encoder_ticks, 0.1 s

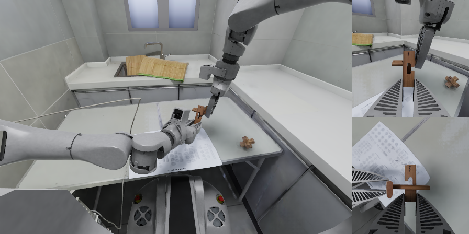R joints 37 -23 -132 -77 84 -57 44, 310 -132 177, 2 15 -99, 85 -52 -6, 27. L joints 26 56 98 -139 -70 3 54, 260 -67 155, 79 -50 -36, -53 -85 2, 26. Base. Camera -237 25 554, 81 0 -59, 1 -100 1
2469,1781,549,1177,3002,1394,2544,27,2342,2685,3168,467,1256,2082,2665,26,0,0,2048

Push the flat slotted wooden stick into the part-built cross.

2469,1781,549,1177,3002,1394,2544,0,2356,2684,3158,470,1256,2090,2663,0,0,0,2048
